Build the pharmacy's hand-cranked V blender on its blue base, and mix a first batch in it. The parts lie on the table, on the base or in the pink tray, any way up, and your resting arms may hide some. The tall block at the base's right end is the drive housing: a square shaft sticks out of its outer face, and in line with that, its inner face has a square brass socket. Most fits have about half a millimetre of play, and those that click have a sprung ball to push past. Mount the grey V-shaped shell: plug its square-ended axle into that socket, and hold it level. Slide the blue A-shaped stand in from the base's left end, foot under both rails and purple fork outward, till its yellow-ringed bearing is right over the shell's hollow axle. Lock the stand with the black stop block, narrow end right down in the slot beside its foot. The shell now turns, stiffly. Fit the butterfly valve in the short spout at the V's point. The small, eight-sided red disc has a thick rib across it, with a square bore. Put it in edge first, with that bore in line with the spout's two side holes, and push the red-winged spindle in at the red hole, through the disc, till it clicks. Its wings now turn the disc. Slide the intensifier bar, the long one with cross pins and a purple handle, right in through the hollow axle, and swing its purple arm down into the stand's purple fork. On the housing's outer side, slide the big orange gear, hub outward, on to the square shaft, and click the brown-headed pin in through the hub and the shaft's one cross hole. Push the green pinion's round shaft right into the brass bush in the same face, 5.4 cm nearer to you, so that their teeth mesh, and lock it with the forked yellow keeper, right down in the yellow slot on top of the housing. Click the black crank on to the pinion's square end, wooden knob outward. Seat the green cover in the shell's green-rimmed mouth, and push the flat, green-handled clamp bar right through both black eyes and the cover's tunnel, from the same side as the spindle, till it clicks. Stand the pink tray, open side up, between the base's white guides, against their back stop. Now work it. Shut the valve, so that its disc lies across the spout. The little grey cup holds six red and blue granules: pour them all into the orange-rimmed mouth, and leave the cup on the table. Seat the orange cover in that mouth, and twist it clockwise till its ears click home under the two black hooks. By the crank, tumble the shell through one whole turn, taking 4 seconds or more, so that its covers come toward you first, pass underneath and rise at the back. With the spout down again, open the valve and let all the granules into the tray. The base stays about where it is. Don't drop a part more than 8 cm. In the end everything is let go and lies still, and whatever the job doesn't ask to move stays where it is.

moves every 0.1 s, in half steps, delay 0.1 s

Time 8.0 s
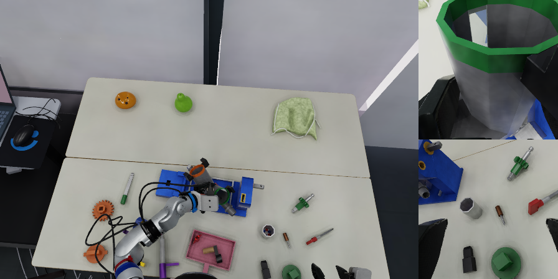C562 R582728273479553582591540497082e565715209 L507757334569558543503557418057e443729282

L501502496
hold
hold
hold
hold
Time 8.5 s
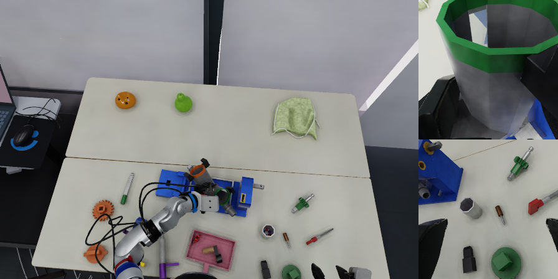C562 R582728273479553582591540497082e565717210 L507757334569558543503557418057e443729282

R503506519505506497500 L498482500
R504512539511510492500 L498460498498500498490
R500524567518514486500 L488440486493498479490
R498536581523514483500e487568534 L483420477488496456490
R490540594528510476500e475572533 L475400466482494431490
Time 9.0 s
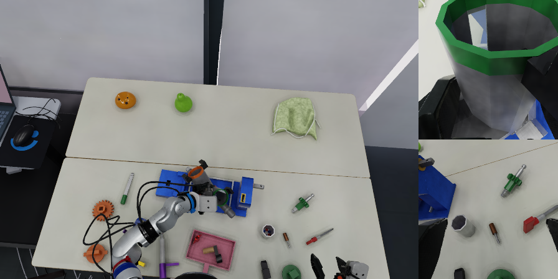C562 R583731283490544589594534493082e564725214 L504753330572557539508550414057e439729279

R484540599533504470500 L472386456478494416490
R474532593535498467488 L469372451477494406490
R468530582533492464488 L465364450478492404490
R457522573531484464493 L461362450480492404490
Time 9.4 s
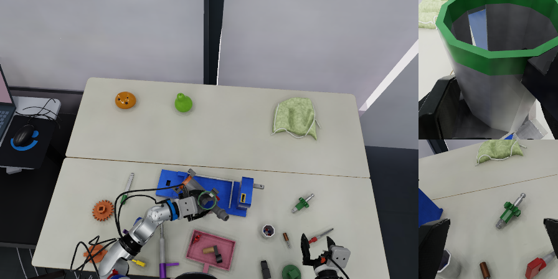C562 R580738299498525597598519497071e558737220 L498738320591519536533517407057e431735266

R450518569531480464500 L457366449478490404490
R438514564529472466500 L459374452481492410490
R427512560531466464500 L458382454480492416490
R403504557532454462500 L462398458482494427490
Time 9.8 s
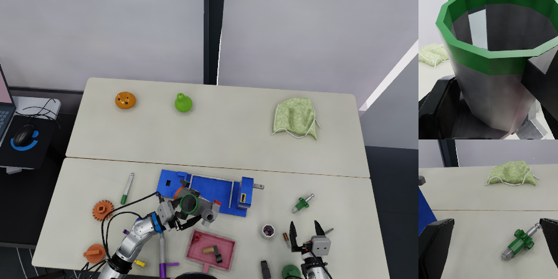C562 R573740309490510599599502510071e554742225 L492723312590485541540487409057e429740255

R383500554534446462500 L463410460483494433490e516526448
R358488544533432464500 L469424465488496444490
R346480534531424468500 L472436470489496452490
R338470517528420474500 L479454475489498462490
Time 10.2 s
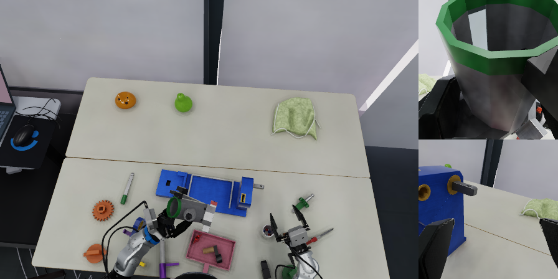C562 R552738318457496590589478541071e553745233 L486711307579461548536465413057e431744247

R336462503527418482500 L483460479491498466490
R342456485523420491500 L488472486495498479490
R348452474522422499500 L493482493500500488490
R362450464519428509500 L495492495
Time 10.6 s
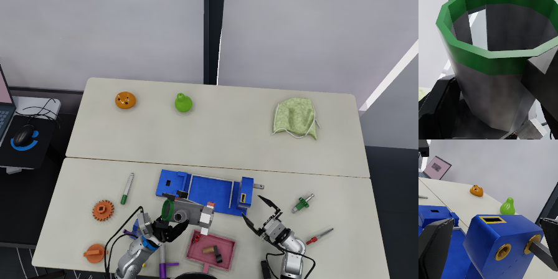C562 R527731318422488561561464571071e552745244 L485707305573454551532458415057e432745244

R373450459518432515500 L496494497
R391454456515440520500 L496494497
R405456456515446522500 L496496497
R421462458515454522500 L496496497
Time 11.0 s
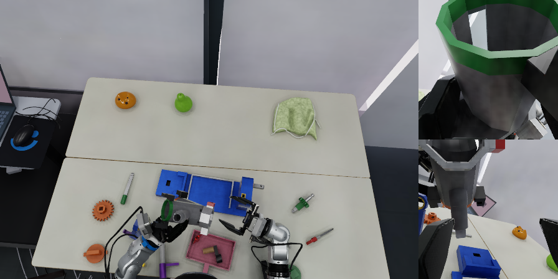C562 R507722311408472528537463585071e547746252 L484706305572452551532458415057e432745244

R431466460515460522500
R444472466514468518500
R454474471512472516500
R469480479509480507500e498494516
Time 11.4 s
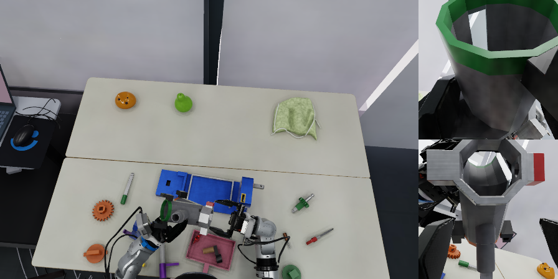C562 R500719307409462514529462588071e543746254 L484706305572452550531457415057e432745244

R478486485506486503500e505494511
R483490490504492501500
R485488492506494503500
R487488492506494501500
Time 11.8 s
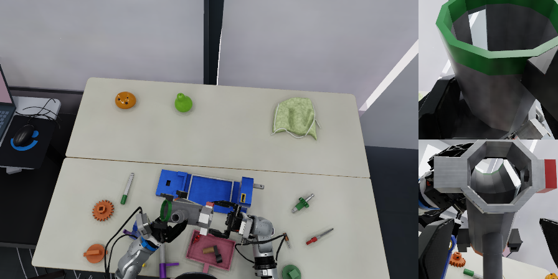C562 R499719306409461511527462588071e543746255 L484706304572452550531457415057e432745244

R487490492504494501500
R489492492504494501500
R493494495
R496496497
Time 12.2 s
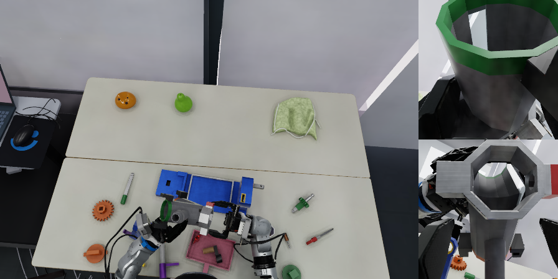C562 R497718305409460508525461588071e543746256 L484706304572452550531457415057e432745244

hold
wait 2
R484490502497500495500
R467482505495498491500
R455480506495498491500
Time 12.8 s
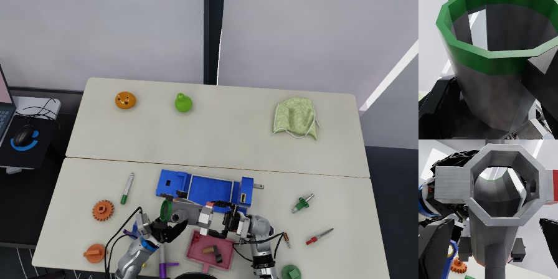C562 R495715305408461507524461589071e543746257 L484706304572452550531457415057e432745244

R455486506497500493500
R461490504
R465490503
R473490504 L502504502
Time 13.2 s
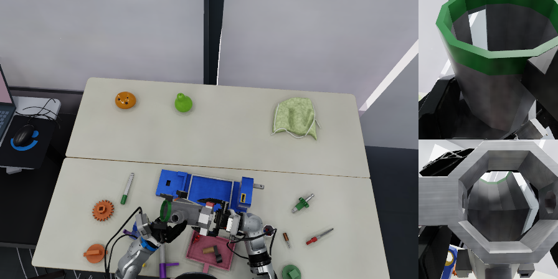C562 R488713306407463507522462590071e541745259 L484705304571451550530458415057e432745244

R477494503 L502504502
R488496502 L502504502
R494500501
R498500502502502498460
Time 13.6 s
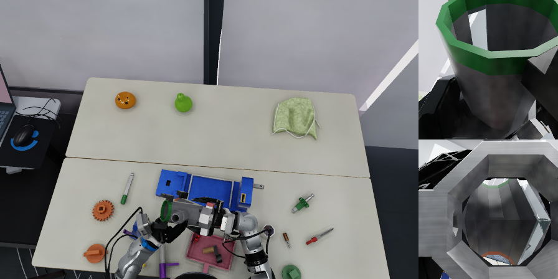C562 R485712306407464507522462590071e540745260 L484706304572451550530457415057e432745244

R498500502502502498460
R500500502502502498460
R498500500502500498460
R498500500502500498460
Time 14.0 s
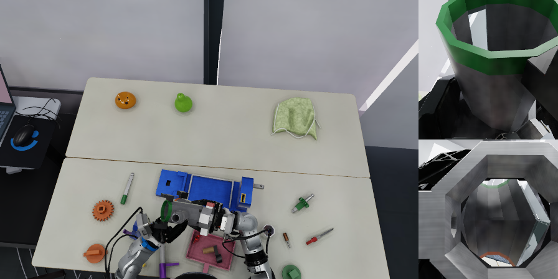C562 R485712307407464508522462590056e540745260 L484706304572451550530457415057e432745244

R500500500502500498460
hold
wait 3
L500500502498500502516
L500500500498500502516
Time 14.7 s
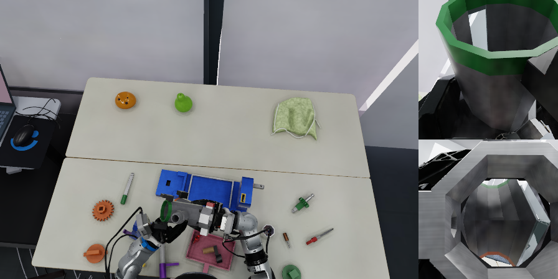C562 R485713307407465507522460589056e540745260 L484706304572452550531457415063e432745244

L500500500500500500514
R502494500
R502496500
R502496500
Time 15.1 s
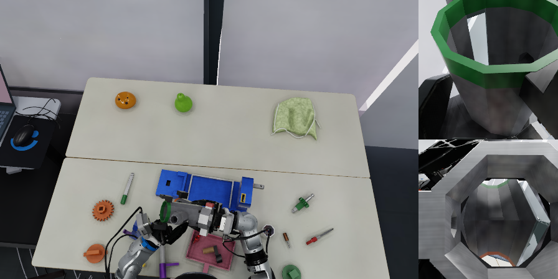C562 R485713307406465507521460589056e540745260 L484705304571451550531457415071e432745243

R500496500
L485510490
L471520480
L463524474
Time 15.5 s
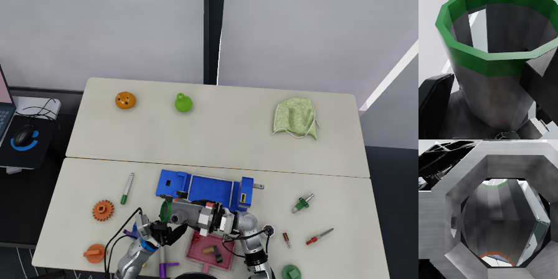C562 R485713307407465507522461589056e540745260 L481708302572452551531457415071e432744240

L465518475
L478508487
L489502494
L496498499
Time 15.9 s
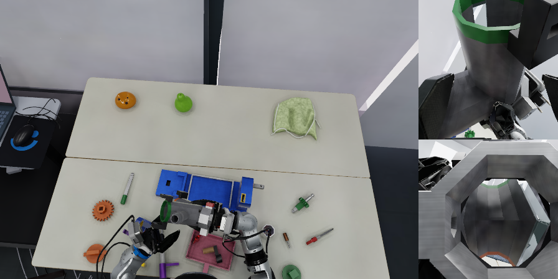C562 R485713307407465507522461589056e540745260 L478710300572452550531458415071e431743235

hold
hold
hold
L479502491499496504500
L462504480501492510500
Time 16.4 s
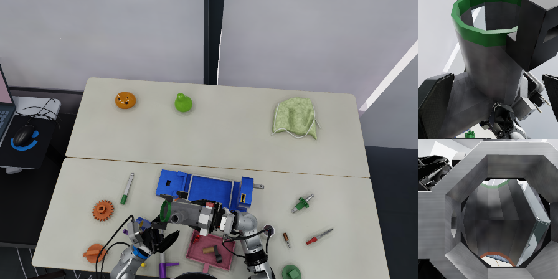C562 R485713307407465507522461589056e540745260 L477710299572452551532457415071e429741233

L433496474501488518500
L415484476505486523500
L395468499508486531500
L382456521509488536500
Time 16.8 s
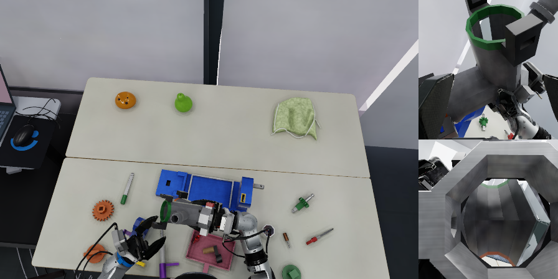C562 R485713307407465507522461589056e540745260 L464710296574463556544463418071e424732228

L391446553510494532500
L403442573510494526500
L434448590514492516511
L452456594517488510511
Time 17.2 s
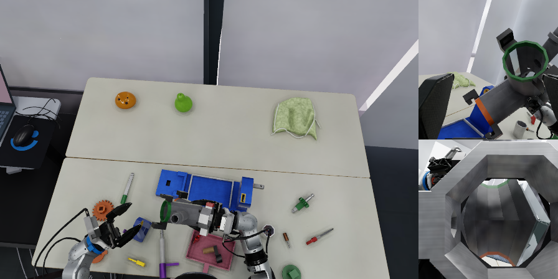C562 R485713307407465507522461589056e540745260 L449701307579473555550478416075e416722236

L482476584518484503506
L499494575516478500500
L514508555512478498500e515538535
L519510539513480496500e517542525
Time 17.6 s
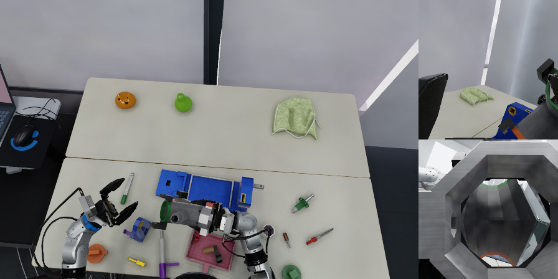C562 R485713307407465507522461589056e540745260 L449697319574466558557486419081e416721247

L513508520508486499500
L507502509506492503500
L499496504503496505500
L497496504
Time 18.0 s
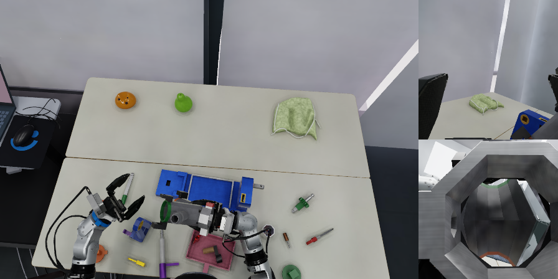C562 R485713307407465507522461589056e540745260 L451698321571463560560488421081e417725249

L495496503
L495494503
L496496501
L498496502
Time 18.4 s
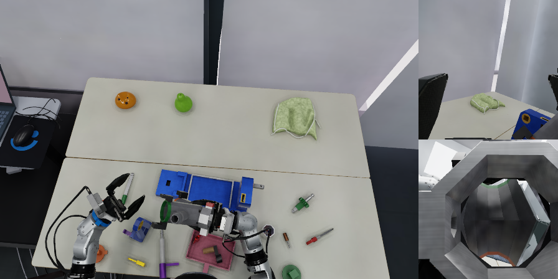C562 R485713307407465507522461589056e540745260 L451698321571464560560489421081e417725249

L498496500
hold
hold
hold
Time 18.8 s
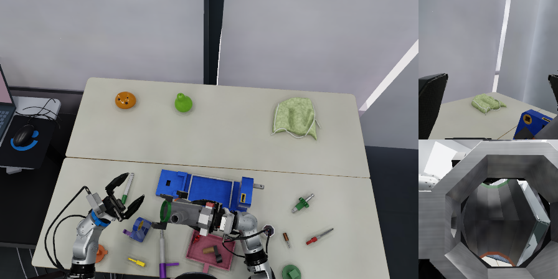C562 R485713307407465507522461589056e540745260 L451698321571464560561490421081e417725249

hold
R502510512507512491490
R504518525515522482490
R508532542525538467490
R512540554532550460490
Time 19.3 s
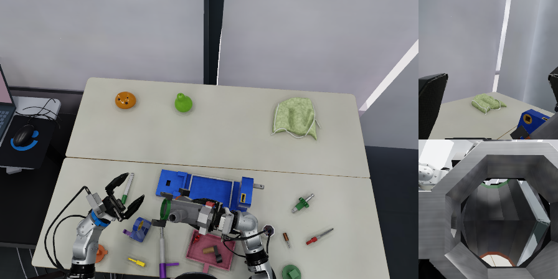C562 R485715310405472515527453584056e541745260 L451698321571464560561489421081e417725249

R515544563537558455490
R515544565539558453490
R515544563537558453490
R513542561537554455490
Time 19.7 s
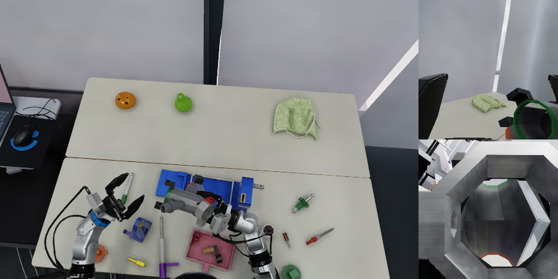C562 R488723321410492543535429561056e543744259 L451698321571464560561489421081e417725249

R516542559535554457490
R516540559535552457490
R518538557534552458490
R516534555534550458490
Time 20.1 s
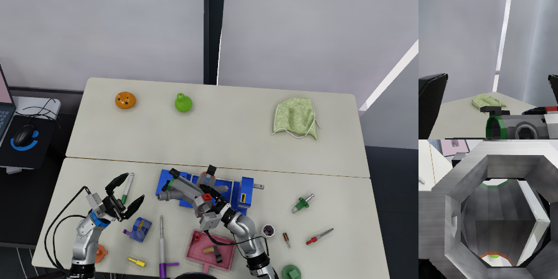C562 R491730330426503567529411535056e542745258 L451698321571464560561489421081e417725249

R518536555532552460490
R518538555532552458490
R519534551530548462490
R517530547528542464490
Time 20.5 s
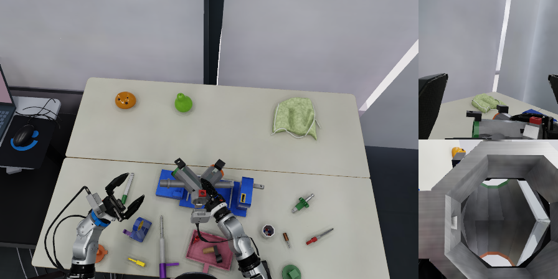C562 R494737339449505586514402514056e537746259 L451698321571464560561489421081e417725249

R515518537524534471490
R512512530520528477490
R508504517514516486490
R503496508509508491490
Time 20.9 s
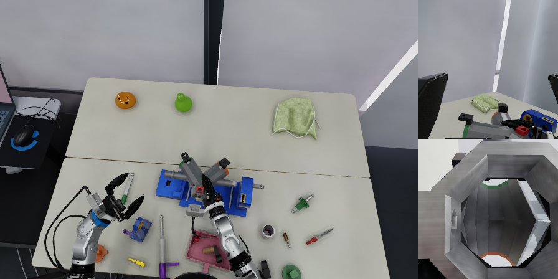C562 R495741344464502593502400503056e534746260 L451698321571464560561489421081e417725249

R500490502507502495490
R500488502507502497490
R500488502507502497490
R500488502506502499490
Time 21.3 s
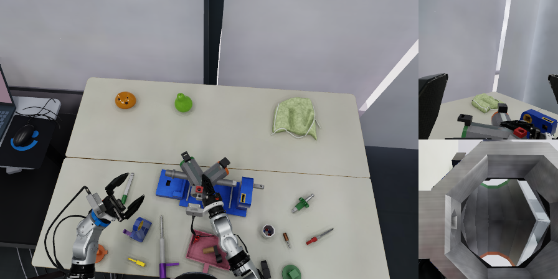C562 R496741344465501594500400501056e533746260 L451698321571464560561489421081e417725249

R500490502
R498494500
hold
hold
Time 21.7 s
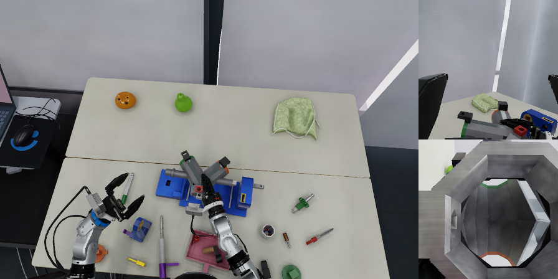C562 R495740344465500594500400500056e533746260 L451698321571464560561489421081e417725249

hold
hold
R508498497500498498490
R517498496
R515498496
